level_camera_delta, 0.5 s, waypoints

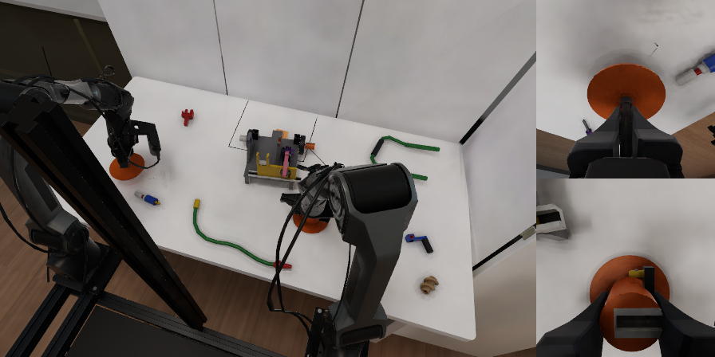R 118 774 429, 8 97 25, 95 0 -32, 48. L -411 730 576, -24 97 -8, 33 0 -94, 10. Camera 799, 0 82 57, 100 0 0

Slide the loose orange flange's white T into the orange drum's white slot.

R499502499499500500524 L539493483522510496490
